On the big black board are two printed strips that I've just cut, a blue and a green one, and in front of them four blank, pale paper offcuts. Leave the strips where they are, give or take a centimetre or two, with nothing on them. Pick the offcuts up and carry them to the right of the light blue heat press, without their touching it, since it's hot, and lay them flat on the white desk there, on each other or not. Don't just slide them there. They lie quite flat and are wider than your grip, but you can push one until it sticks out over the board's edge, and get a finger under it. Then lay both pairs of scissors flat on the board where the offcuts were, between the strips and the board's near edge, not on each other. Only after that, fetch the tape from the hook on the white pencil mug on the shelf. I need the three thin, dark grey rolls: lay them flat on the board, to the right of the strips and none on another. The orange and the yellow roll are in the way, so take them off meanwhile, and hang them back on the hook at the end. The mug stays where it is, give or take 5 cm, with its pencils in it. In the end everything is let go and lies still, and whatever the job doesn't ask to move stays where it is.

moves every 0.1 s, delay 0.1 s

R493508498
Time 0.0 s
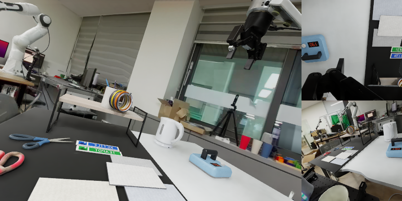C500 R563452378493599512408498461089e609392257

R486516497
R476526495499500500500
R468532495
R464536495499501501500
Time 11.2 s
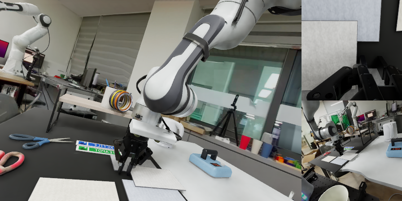C500 R498564367495600499407495465024e558409327

R499498499
R500498499
R500498499
R501497498
R501496498499499500500
R502496496
R503495493498498499500
R506495493
R508495492
R511495493
R514495494
R514495494
R517495495
R520495495
R519495495
R519495494
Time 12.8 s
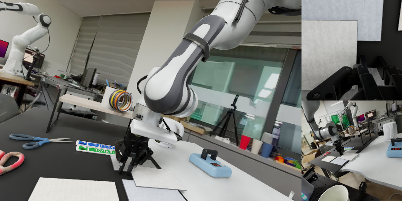C500 R499564367495600499407495465024e558409327

R518495494
R516495493
R515495493
R514495492
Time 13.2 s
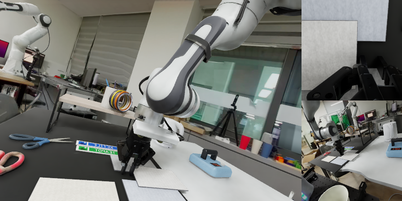C500 R500564368495600499407495465024e559408328

R513495492
R511495493
R507495494
R502495496
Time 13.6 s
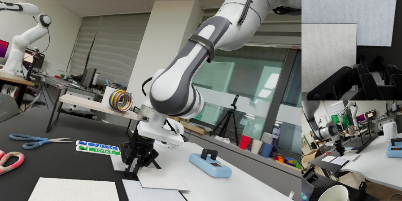C500 R504564367496600498407495463024e561408328

R498495498
R496495500
R496496501
R498498502
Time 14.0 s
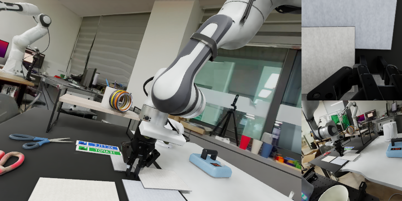C500 R504563366496600498407495463024e561407327

R499499502
hold
R499501501
R498501501
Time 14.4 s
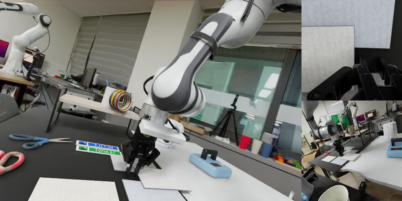C500 R504563366496600498407495463024e562406327

R498501501
R498501501
R498501501
R499501501
R499502501
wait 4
R500502501
R501490501
R503479502500500501500
R516478507497500508500
R530478511495500515500
R537483512495500515500
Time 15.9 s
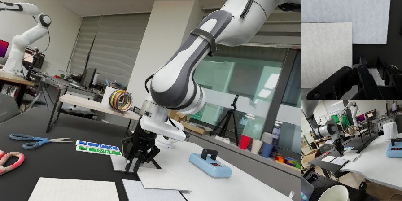C500 R503560367492600495407491463024e565405327

R546488516496499517500
R546492514496499519500
R536494510497499518500
R535496512496500519505
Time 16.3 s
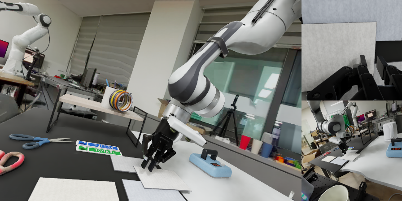C500 R516557372476596487410473465024e583404333

R534498513495500521505
R527499511496500519500
R529499513495500520500
R530498514494500521500
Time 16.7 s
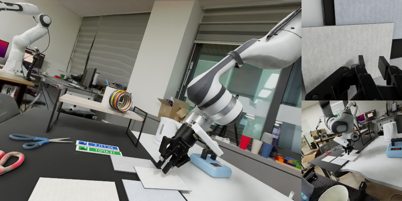C500 R528556376460590481417456467030e603407339

R523496513495500519500
R525495518494500521500
R527494520494500522500
R523494519495500520500
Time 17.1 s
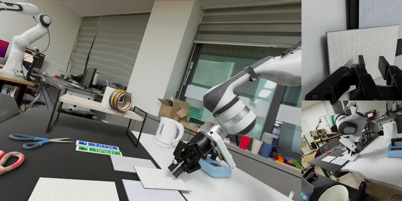C500 R539557379445579474426439471030e622414340

R526495520495501520506
R526497519495501519506
R526498518496500518500
R518500514498500512500
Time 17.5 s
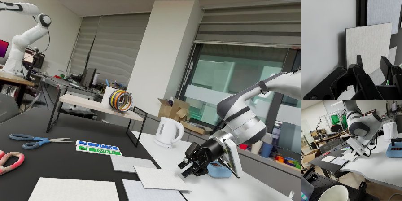C500 R548555383431565469439424476036e635422339

R511508511499500508500
R505513506500500504500
R503516504
R504515503500498501500
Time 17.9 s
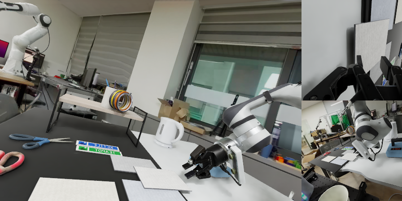C500 R551556386424557469447418479036e641429340

R504514503
R505514503
R505512503
R505511502
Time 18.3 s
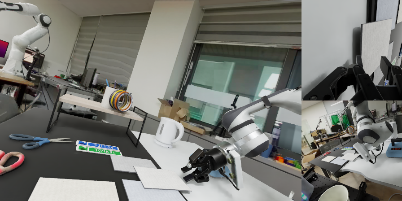C500 R551560386423556468448417480036e642433341

R505510502
R505510501502498498500
R505510501502499498500
R505509501502499498500
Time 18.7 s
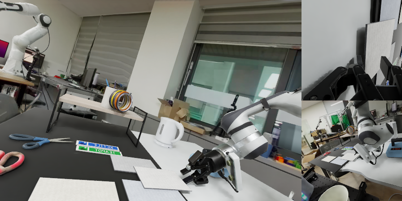C500 R551561386423555468449417480036e642434342

R505508502502499498500
R505506503502499497500
R505506503502499497500
R505506503502499497500
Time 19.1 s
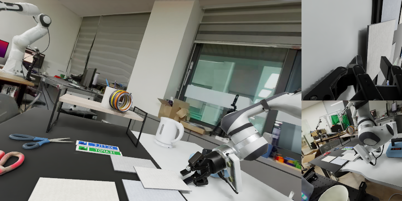C500 R551562386423555468449416480036e643435342

R505506503502499497500
R505505503502499497500
R505505503502499497500
R504504503502499497500
R503502502502499497500
R503501502502499497500
R502499502502499497500
R499499501502500497500
R497499499
R493499498
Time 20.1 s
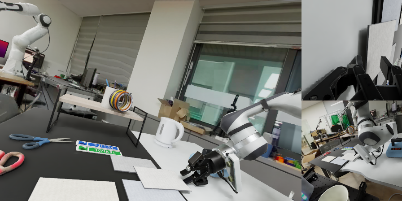C500 R550562386423555467449417479036e642435343

R490499496
R487499495
R486499495
R490499496
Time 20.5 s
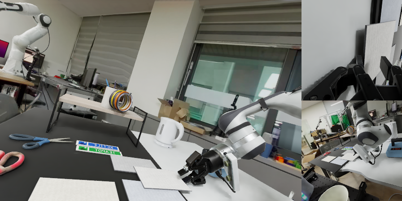C500 R548562385424556467449417478035e641435343

R491499497
R492499497
R494499498500502498500
R495499499500502498500
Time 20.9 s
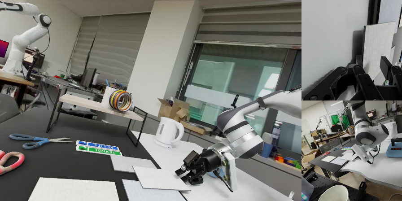C500 R545562384424556466449417476035e641435344

R497499501500503498500
R498498501500503498492
R498497501500503498492
R498494501500503498474
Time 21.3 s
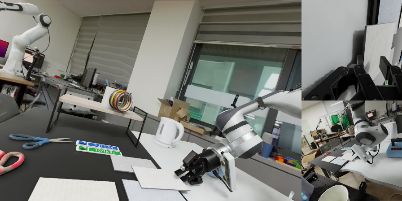C500 R545562383424556466449417476030e640435344

R498491501500503499481
R499490501500502499476
R501490500500502498485
R503491500500502498494
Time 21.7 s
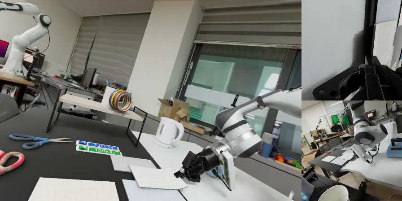C500 R543561384424556467449417477004e640435344

R504493499
R505494499
R505494499
R505494499
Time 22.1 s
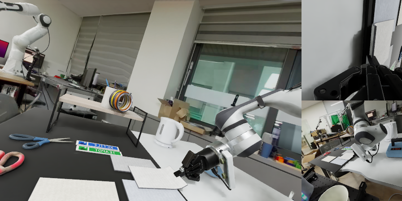C500 R543561384424556467449417477003e640434344

R505495499
R504496499
R502498498
R501499499
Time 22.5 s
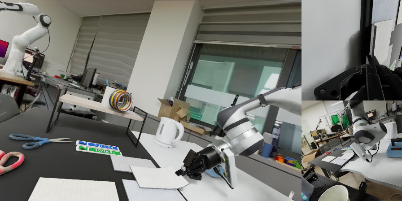C500 R544559384424557468447418478003e641433343

hold
hold
hold
R499501501
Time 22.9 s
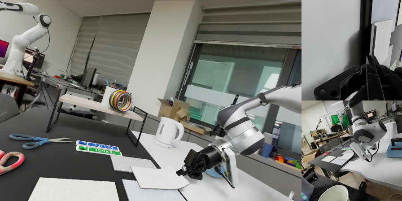C500 R545559383425558468447418478003e640432342

R499501501
R499501501
R499501501
R499501501
R499501501
R499501501
R499501501
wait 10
R498489499
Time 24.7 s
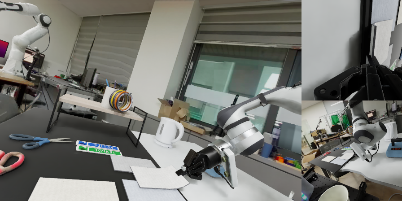C500 R544559384424557468447418478003e640432342

R497477498
R494453496
R495432493
R499418489
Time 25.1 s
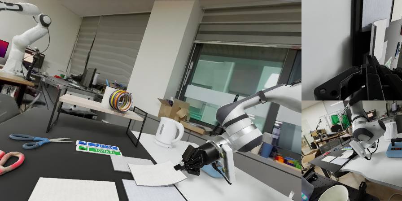C500 R541553386423555469450417478003e640430341

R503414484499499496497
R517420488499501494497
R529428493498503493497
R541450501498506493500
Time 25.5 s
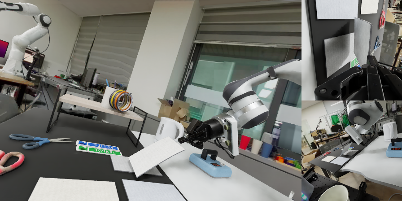C500 R538527388420553470452415477000e639416330

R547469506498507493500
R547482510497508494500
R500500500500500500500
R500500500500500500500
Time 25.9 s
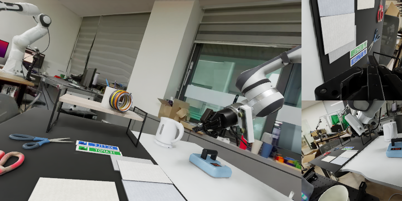C500 R550516392421556476448417481000e636406320

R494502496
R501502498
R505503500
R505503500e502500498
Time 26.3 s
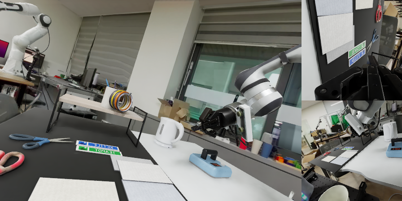C500 R548516392420555475449417480000e635406321

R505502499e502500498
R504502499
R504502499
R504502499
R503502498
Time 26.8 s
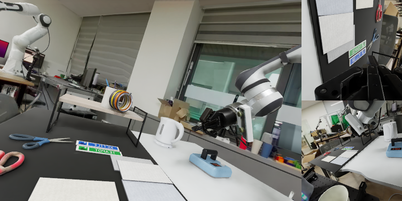C500 R548516392420555475448417481000e635406321

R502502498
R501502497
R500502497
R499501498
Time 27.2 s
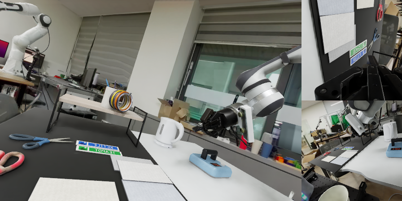C500 R549516392420555476448417481000e636406320

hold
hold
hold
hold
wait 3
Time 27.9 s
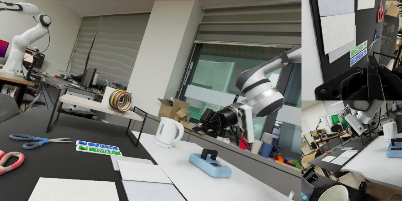C500 R549517392421556475448417480000e636406320

R492505497500500499514
R484510494501500497506
R473517490501500495517
R464522488501500494509
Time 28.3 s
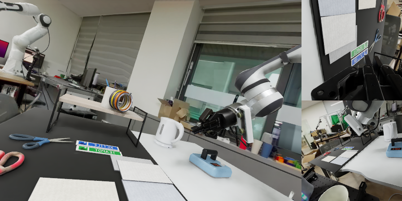C500 R547518391422557476447418479009e635406321

R458525487501500493511
R456525487502500490507
R457525488502501488505
R460524488502501487505
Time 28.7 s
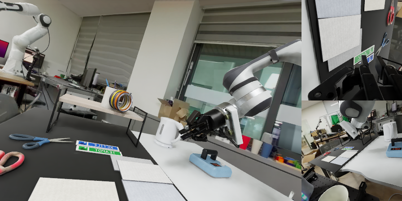C500 R536525387427564477440423476022e631406325

R462525488503501484500
R465527488504501481500
R474525491504501481500
R476525491505500479500
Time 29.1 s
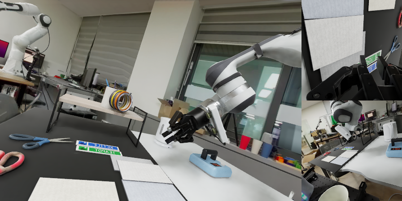C500 R522532382435573479432432473025e621406331

R477525492506500477500
R482522495506500479500
R478520495507500479500
R476519497507501478500
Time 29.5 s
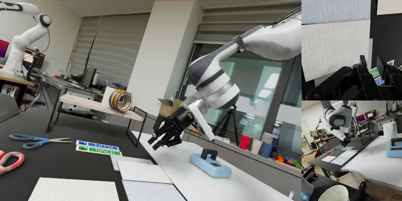C500 R512540377449584482422446470025e605404334

R479515500507501481500
R474514500508501481500
R472514500508501480500
R475512502507501482500
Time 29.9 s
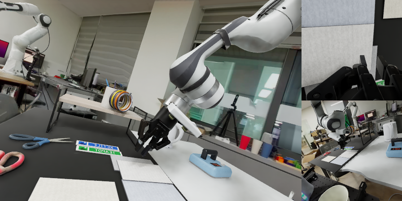C500 R504548373466593487413463466025e587403334

R474510502507502484500
R478508503506502486500
R483507504505502487500
R486507504504502488500
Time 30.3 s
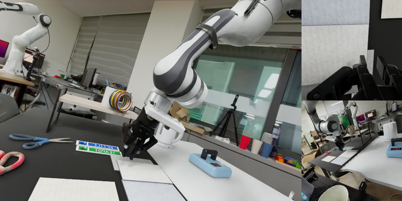C500 R496553370480598493409479463025e571404330

R489507505502502490500
R492505506501502492500
R494506507501501493500
R495505507501501493500
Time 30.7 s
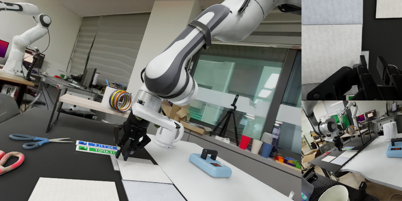C500 R492554369488599496408487463025e565405328

R494506506501501493500
R493505505501501493500
R492505504501501493500
R494504505501502494500
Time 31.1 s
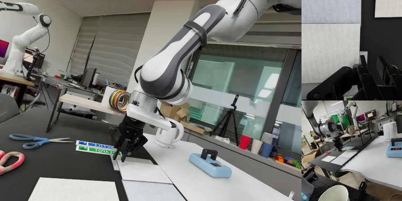C500 R490556369492600497408491463025e561407327

R496502506501502495500
R499501507501502496500
R501500508500501497500
R502499508500501497500
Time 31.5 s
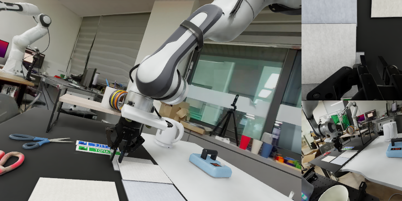C500 R488557368494600498407493463025e559408327

R501499507500501497500
R500499506
R499500503
hold
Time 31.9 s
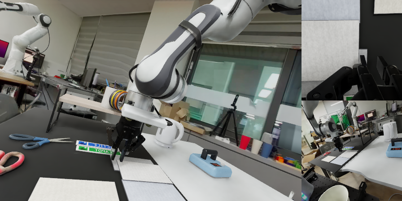C500 R489557370496600498407495464025e559408327

hold
hold
hold
hold
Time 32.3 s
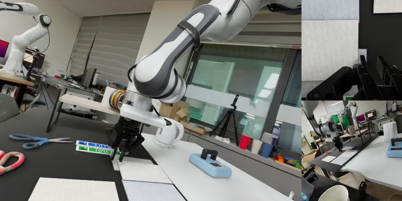C500 R489557370496600498407496464025e558408327

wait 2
R498504499
R496509498
R495511498
R494513499
R495513500
R495512501
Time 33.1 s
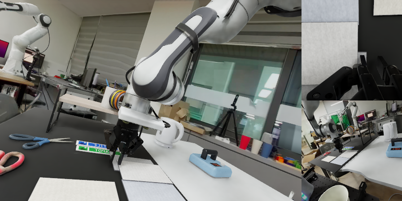C500 R488560369498600497407497464025e557410328

R495509502
R495507502501500503500
R495506502501500503500
R496506502501500503500
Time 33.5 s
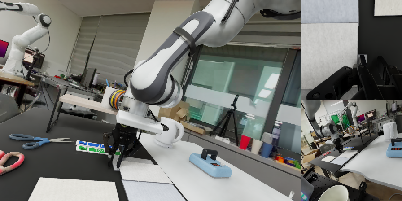C500 R488562369498600497407497464025e556411329

R496507502
R497505503
R496504503
R496502503
